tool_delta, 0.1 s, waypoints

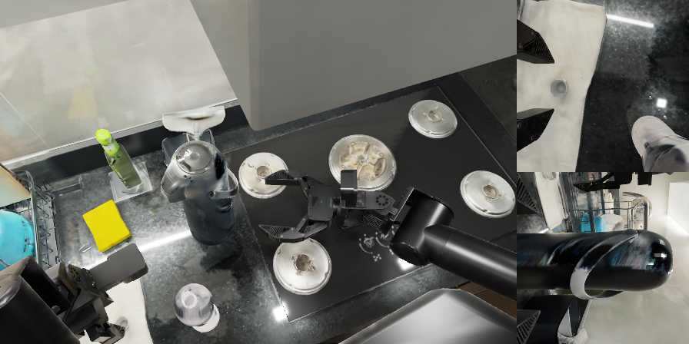R -6 717 314, -99 11 11, 11 0 99, 103. L -282 762 94, 3 100 1, 54 -1 -84, 55. Camera 861, 0 88 48, 100 0 0

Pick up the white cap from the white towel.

R499500499500499500501 L497504511501498499501
